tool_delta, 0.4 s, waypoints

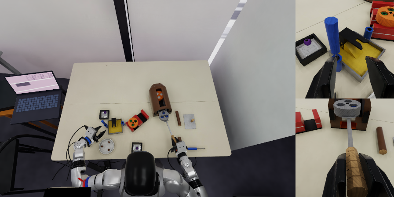R 159 968 184, -30 32 90, 95 0 32, 17. L -299 972 246, 57 42 70, 78 -1 -63, 37. Camera 1069, 0 90 43, 100 0 0

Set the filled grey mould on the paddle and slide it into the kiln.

R500500500500500500483 L504482496502499499499
